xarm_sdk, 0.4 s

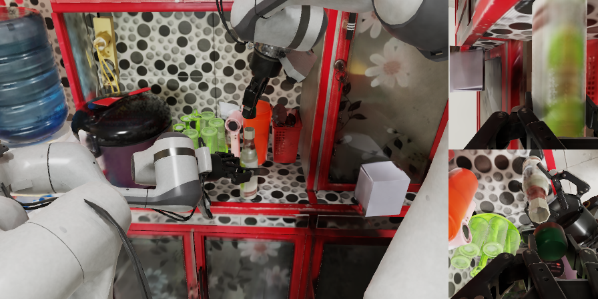R 535 -8 288, 11 28 -95, -94 33 -1, 35. L 547 -19 99, 46 -84 -29, 88 48 -1, 52. Camera -317 -4 709, 84 6 -54, 6 -100 -2
right.set_servo_cartesian([534.6, -8.3, 288.2, -179.4, 17.4, -109.3])
right.set_gripper_position(342)
left.set_servo_cartesian([547.0, -18.9, 99.3, -178.0, 73.2, 120.7])
left.set_gripper_position(506)

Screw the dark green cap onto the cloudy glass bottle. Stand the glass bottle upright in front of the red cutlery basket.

right.set_servo_cartesian([548.6, 5.0, 272.9, -179.8, 18.2, -104.9])
right.set_gripper_position(1)
left.set_servo_cartesian([547.7, -11.0, 97.6, -178.8, 73.0, 121.0])
left.set_gripper_position(117)
